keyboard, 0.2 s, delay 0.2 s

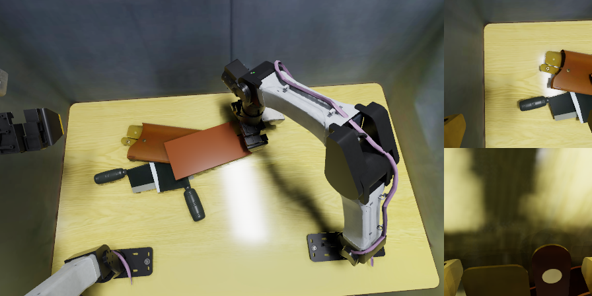R 75 679 256, -2 100 -9, 32 -8 -94, 94. L -354 401 156, -4 88 46, 99 -1 10, 94. Camera 697, 0 96 28, 100 0 0

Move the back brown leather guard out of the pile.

R> f2
